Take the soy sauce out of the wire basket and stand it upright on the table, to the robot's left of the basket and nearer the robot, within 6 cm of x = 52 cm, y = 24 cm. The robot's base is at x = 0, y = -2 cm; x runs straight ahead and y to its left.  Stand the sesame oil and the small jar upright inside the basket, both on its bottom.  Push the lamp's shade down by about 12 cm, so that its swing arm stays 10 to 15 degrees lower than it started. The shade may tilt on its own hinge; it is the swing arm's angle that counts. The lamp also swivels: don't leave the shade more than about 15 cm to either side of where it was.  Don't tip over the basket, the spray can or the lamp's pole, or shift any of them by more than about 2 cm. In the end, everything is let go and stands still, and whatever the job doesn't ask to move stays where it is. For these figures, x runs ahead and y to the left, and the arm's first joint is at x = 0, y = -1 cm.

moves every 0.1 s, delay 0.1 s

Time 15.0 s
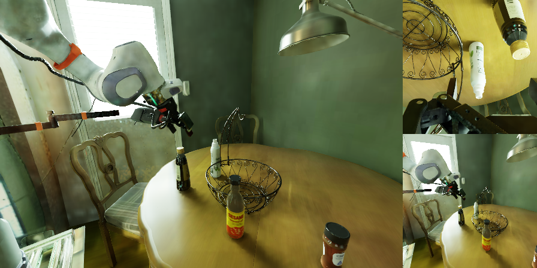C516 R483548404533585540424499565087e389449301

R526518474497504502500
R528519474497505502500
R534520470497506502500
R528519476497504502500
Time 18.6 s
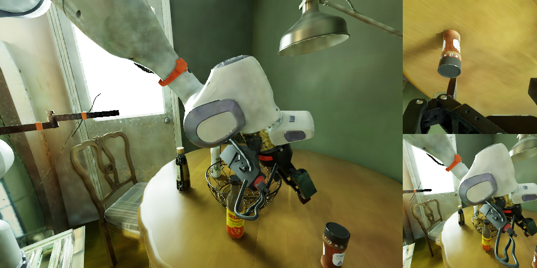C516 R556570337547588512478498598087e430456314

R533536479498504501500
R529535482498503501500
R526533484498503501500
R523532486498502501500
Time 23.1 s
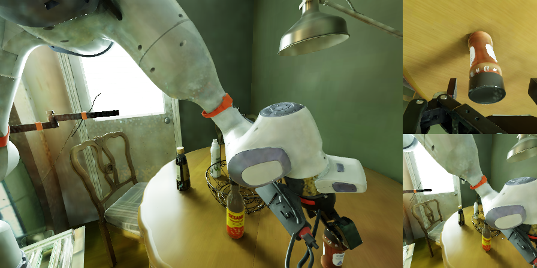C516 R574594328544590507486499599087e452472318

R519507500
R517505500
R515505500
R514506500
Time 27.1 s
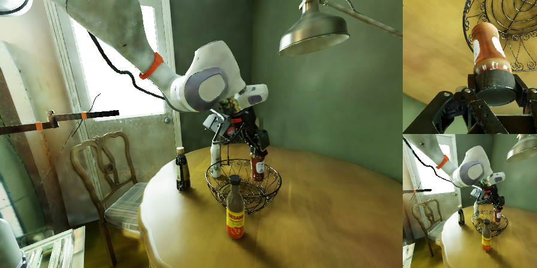C516 R543556375544588516467500594047e420453317

R476494521
R475494522500499500490
R474494523499499500490
R471495527499498500490
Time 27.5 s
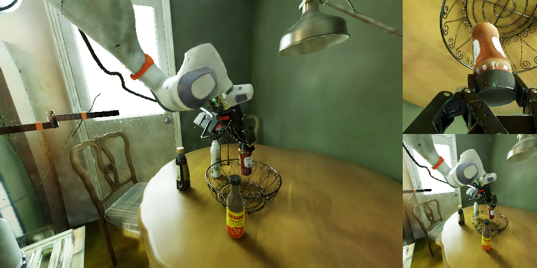C516 R536555385544588518463499593047e418452317

R476495521
R476500521499499501490
R476504521499499501490
R474509525499499501490
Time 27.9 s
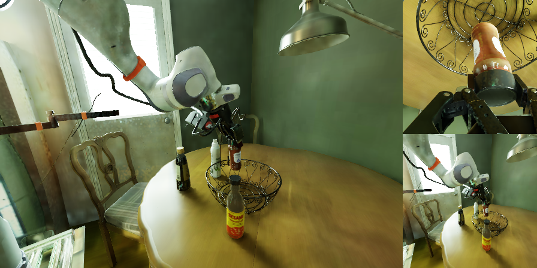C516 R528556394543588520459499591047e416452318

R480507519
R486517516499500500490
R492527513
R494538515499500499490
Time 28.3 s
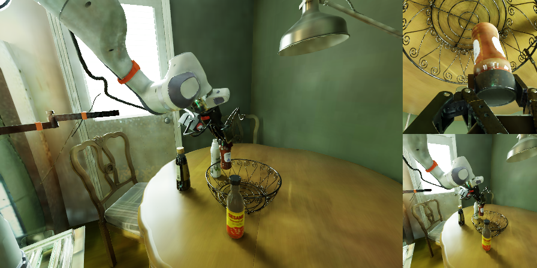C516 R521559400541589521456499590047e416453320

R498532512
R503537509
R508540505
R510543503500501499490
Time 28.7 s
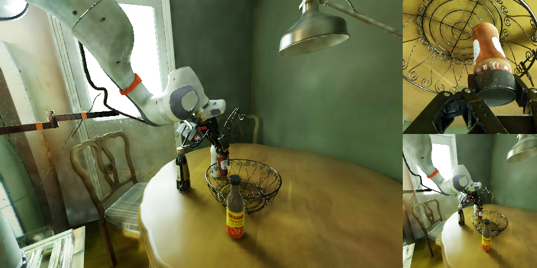C516 R519570403541589521455499589047e420455325

R511537501
R512533500
R513528499
R513524499
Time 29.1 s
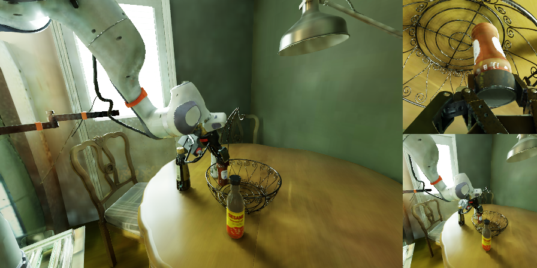C516 R519581403540589522454499589047e424458330

R513520500
R512517501
R512514502
R512512503
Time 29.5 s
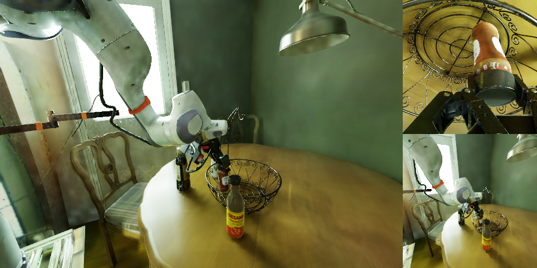C516 R520586403540589522454499589047e427460332

R512511503
R512511503
R512511503
R512509503
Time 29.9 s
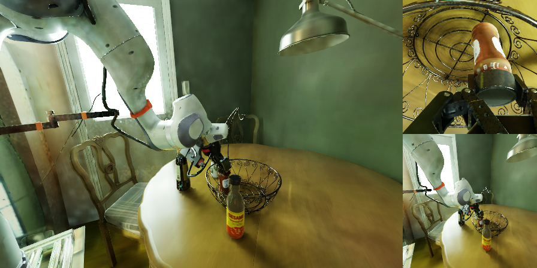C516 R520589403540589522455499589047e428462334

R511506503
R511504503
R510502503
R510501503
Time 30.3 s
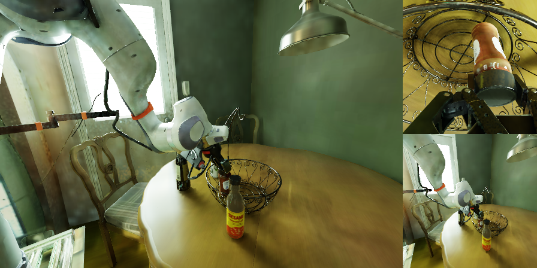C516 R521590403540589522455499589047e429462335

R510501503
R509502502
R506502502
R503502501
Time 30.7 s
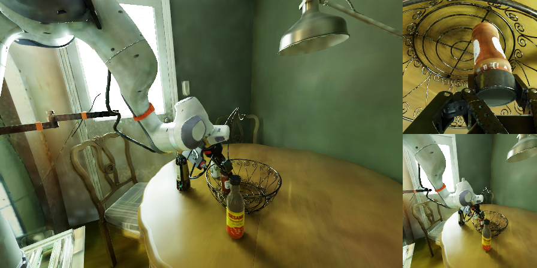C516 R523590403542589521456500590047e430463336

hold
hold
hold
R499499499
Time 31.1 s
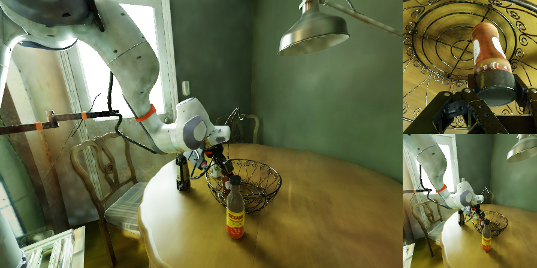C516 R523591404542588521456500590047e430464336

R499499499
R499499499
R499499499
R499499499
R499499499
R499499499
R499501499
R499504499
R499503499500499500540
R498503499500499500540
R490485494500499500540
R482468490500499500533
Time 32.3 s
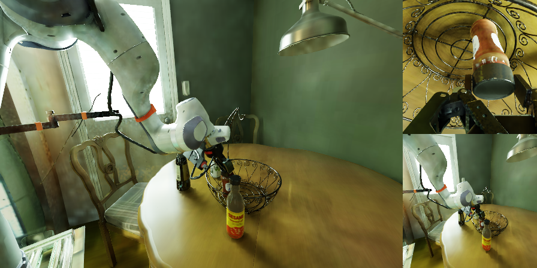C516 R523590404542588521456500590062e429462335

R474450480500500501524
R465438470499500502516
R463436455498501503507
R462439444497500503500
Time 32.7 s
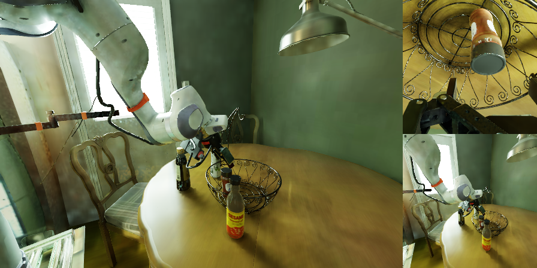C516 R520575401544587522457499590087e422457326

R468455438497500504500
R475470437497500504500
R480481439497500504500
R484492456498499504500
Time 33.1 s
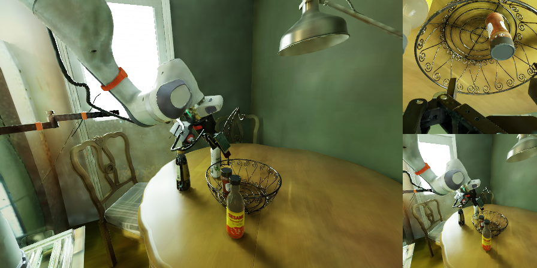C516 R516561385543588520458500591087e410450311

R488498458498500504500
R492502456498500504500
R495503453498500504500
R495503460498499504500
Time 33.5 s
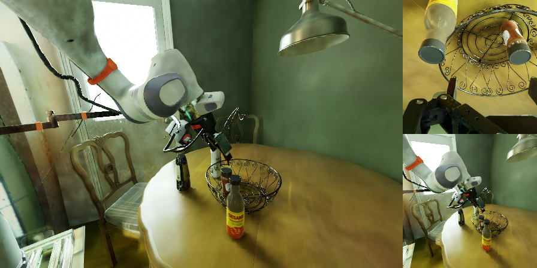C516 R516560373542589519459500591087e406449304

R494503464499499504500
R493503470499499504500
R494504473499499503500
R494504476499499503500
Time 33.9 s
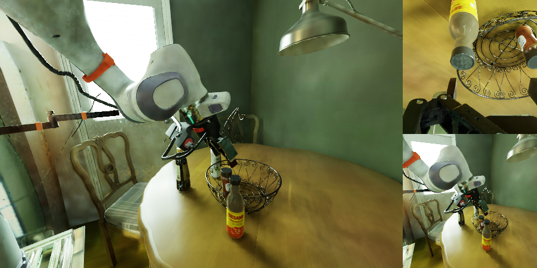C516 R517560364541589518460500592087e404449301

R494504479499499503500
R493504482499499503500
R493504484499499503500
R493504485499499503500
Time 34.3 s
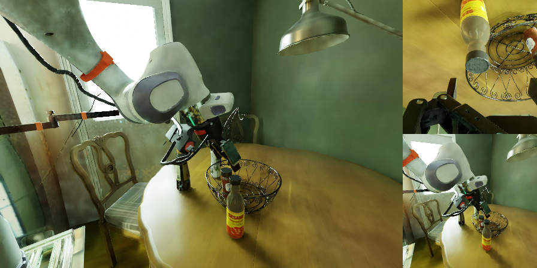C516 R518560360541590518461500592087e404449299

R493504485499499503500
R493503485499499503500
R493503488499498503500
R492502491499498503500
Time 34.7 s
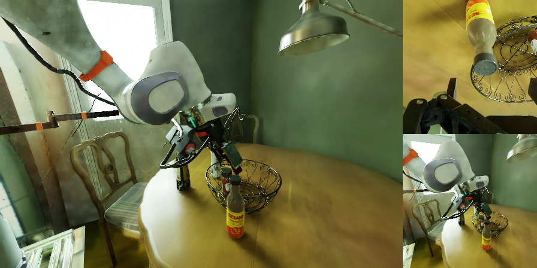C516 R519561357541590517461500592087e403449299

R491502493500498503500
R491502495
R491503495
R491503496
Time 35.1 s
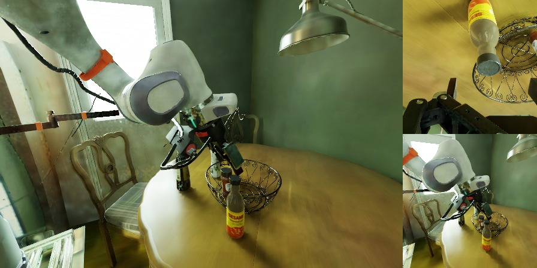C516 R518561356540590517461500592087e403449298

R492502497
R494501498
R497500499
hold
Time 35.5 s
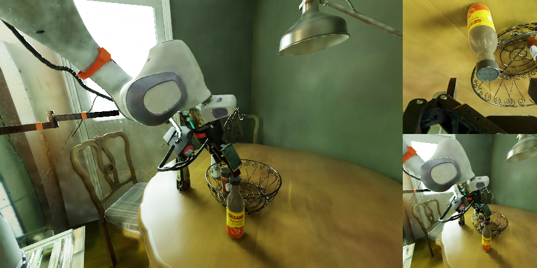C516 R516561355538591518460499591087e402449297

hold
hold
hold
R508513503
R514526507
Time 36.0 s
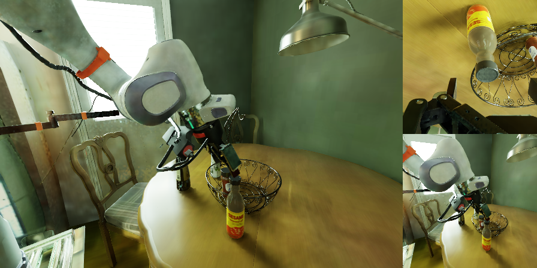C516 R516561355538591518460499591087e403449298

R521539511
R522535512
R522531511498500498500
R522523509498500497500
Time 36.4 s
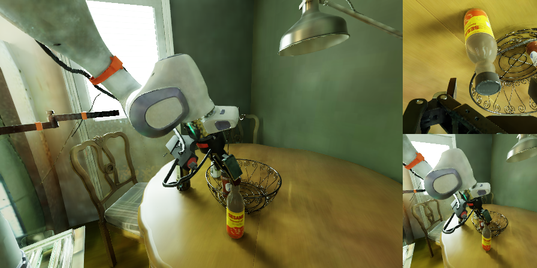C516 R517570357536592519460497591087e408449303

R520513508498500497500
R518507506498500497500
R515503505499500497500
R514501505499500497500
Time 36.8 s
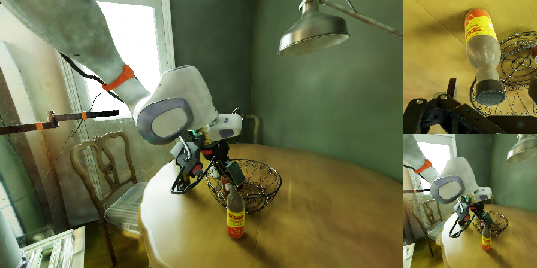C516 R519573358536592518459498591087e412450307

R512501504500500497460
R512501505500500497460
R510502504499500497460
R507503503499500498460
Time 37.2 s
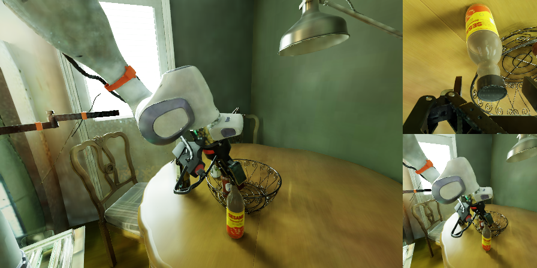C516 R521573358538591518459499591066e413450308

R504502501499500499460
R502501500500500500460
R500499500500501500460
R499498500500501500461
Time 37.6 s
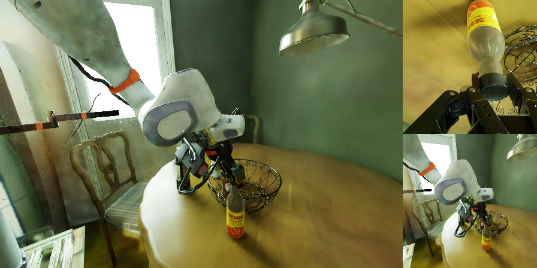C516 R523574359538591517459500591035e414451310

R498498500500501500464
R498498499501501500464
R499498499501500500464
R499498499
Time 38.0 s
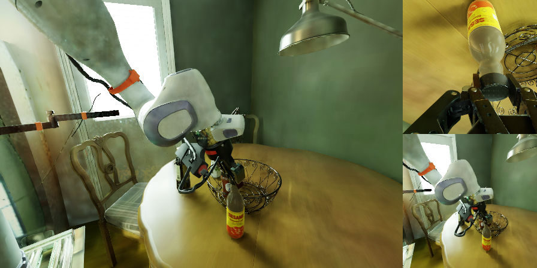C516 R523574359539591517459500591035e414451310

R498498499
R498498500
R498498500
R496480494
R494461488
R493440484
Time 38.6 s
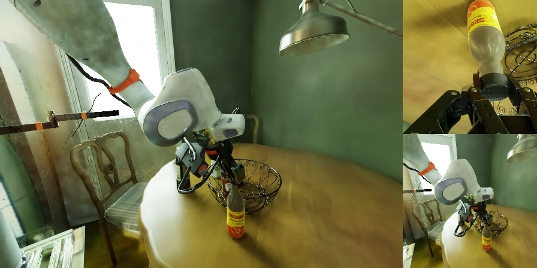C516 R523573358539591517459500591035e413450308

R490424483
R490415486
R490413490
R494416497499498501490
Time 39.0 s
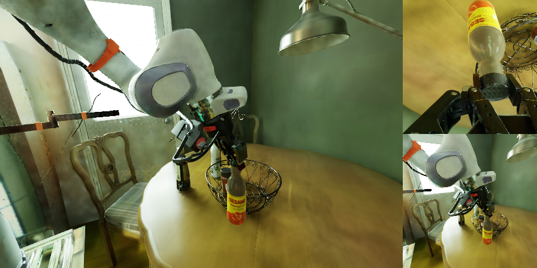C516 R522551354539590519458499591035e401449295

R498420503498497501490
R507440516498494500490
R515460528497491500490
R520477538497489501490
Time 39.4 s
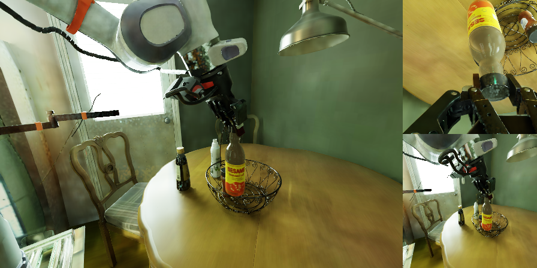C516 R522529357539589522454498589035e395449289

R523492544497488502490
R528502547496488502490
R532507547496488501490
R527507534496492501490
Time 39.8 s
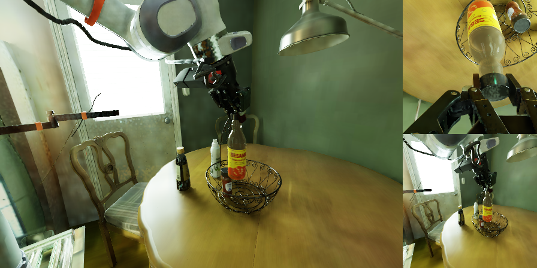C516 R526527369535590527444497583035e401449295

R526514532496493501490
R524520532497492500490
R524526536498491500490
R522534532498493499490
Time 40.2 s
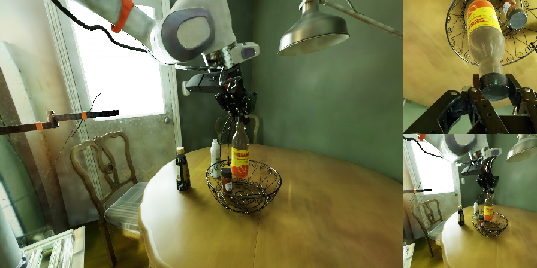C516 R531532378532590528438497578035e408449304

R520541527498495499490
R517546522497497498490
R514534515498498498490
R511534513
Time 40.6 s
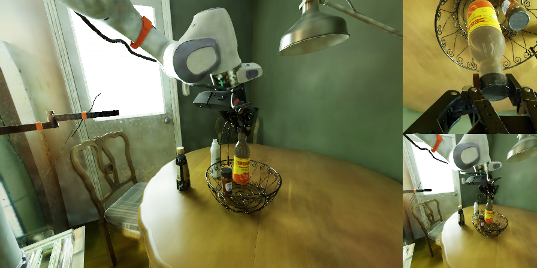C516 R534545384531591528435498576035e414451313

R508536512
R506539511
R504534510
R503533509
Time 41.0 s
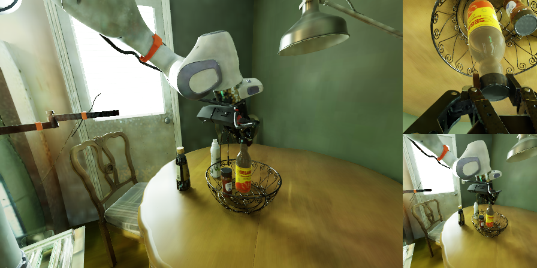C516 R536555386531591528435498576035e418453319

R502528509499498499490
R502525508
R502522507
R503519505
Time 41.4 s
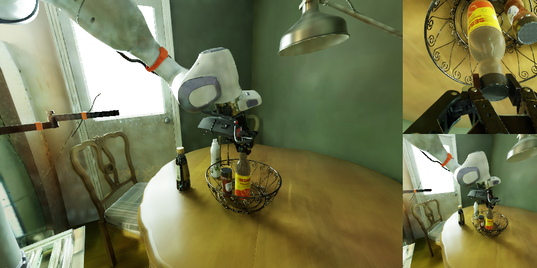C516 R536562388531591528434499576035e420455324

R503516504
R503514503
R502513504
R502513504
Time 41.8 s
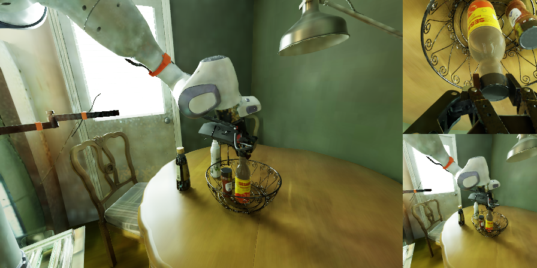C516 R536566388531591528434499575035e422456326

R502513504
R502511503
R502508502
R502505502
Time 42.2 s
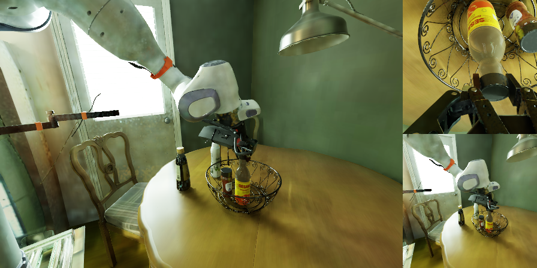C516 R536568388531591528434499575035e423457327

R502503502
R502503503
R502503502
R501503502
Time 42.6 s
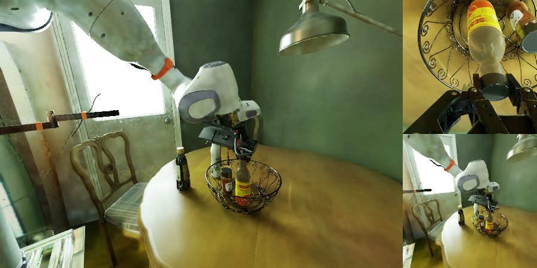C516 R536569389531591528434499575035e423457327

R501502501
hold
hold
R501498501
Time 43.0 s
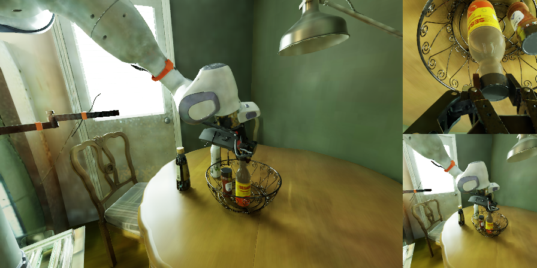C516 R536569389532591528434500575035e423457328

R501498501
R501498501
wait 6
R500503499
R500506499
R499505499500500501540
R499504500500500500540
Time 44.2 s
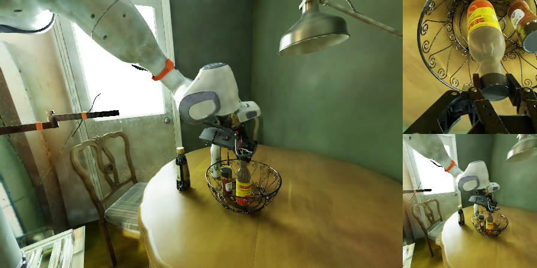C516 R536570389532591528434500575035e423457328

R493484495500499500540
R487465489500499500540
R481446483500500500535
R474433478501501501527
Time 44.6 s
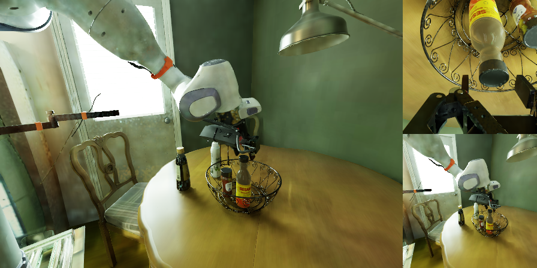C516 R538564389533590528433501574064e422456325

R470427478502501501518
R470427479503501500510
R475429483504502498500
R482432486504502496500
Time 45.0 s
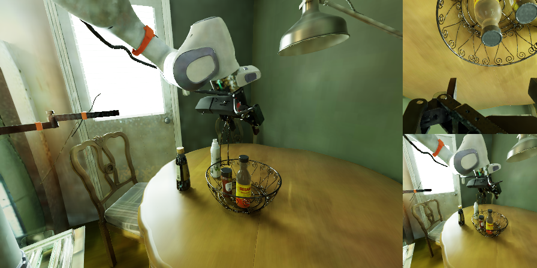C516 R535537385538587531434502575087e412450311

R492436490504503494500
R501438495505503493500
R511439501505503492500
R518440506506504490500
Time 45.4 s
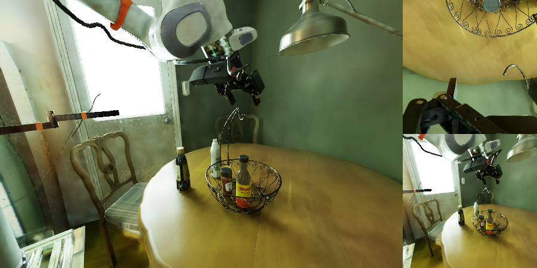C516 R537514384547580537435503576087e406449302

R525441509506504489500
R529441512507505487500
R532441513507505487500
R535442515507505486500
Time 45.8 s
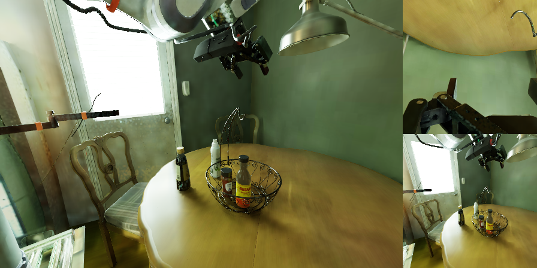C516 R544492386558569542438505578087e405449301

R538443516507505486500
R540444518507505486500
R541444519508505486500
R542443520508505486500
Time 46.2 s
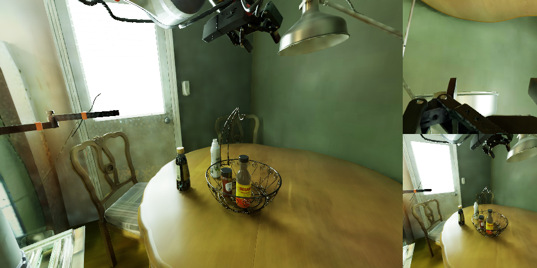C516 R553471390570555545441509580087e408449305

R543443520508505486500
R544442520508505486500
R545441520508504486500
R545440520508504486500
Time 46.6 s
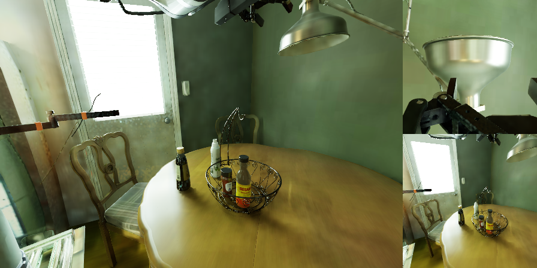C516 R563451394579539547446509584087e413451312

R546439521507504485500
R546439521507504485500
R536460518504503489500
R526480515501502493500
